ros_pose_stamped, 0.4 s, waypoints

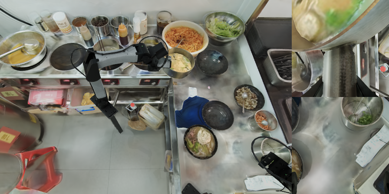R 275 -449 313, 48 -1 -88, 0 -100 1, 98. L 385 273 209, 55 10 -83, -65 -58 -50, 32. Camera -88 -91 965, 31 31 -90, 70 -72 0
right_pose: {position: {x: 0.2748, y: -0.4487, z: 0.3131}, orientation: {x: 0.969, y: 0.001, z: 0.246, w: 0.005}}
right_gripper: {position: 0.0982}
left_pose: {position: {x: 0.3850, y: 0.2733, z: 0.2089}, orientation: {x: -0.858, y: 0.424, z: -0.234, w: 0.174}}
left_gripper: {position: 0.0315}

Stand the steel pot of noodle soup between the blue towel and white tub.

right_pose: {position: {x: 0.2750, y: -0.4487, z: 0.3132}, orientation: {x: 0.969, y: 0.001, z: 0.246, w: 0.005}}
left_pose: {position: {x: 0.4343, y: 0.2507, z: 0.2162}, orientation: {x: -0.846, y: 0.392, z: -0.288, w: 0.219}}
left_gripper: {position: 0.0000}
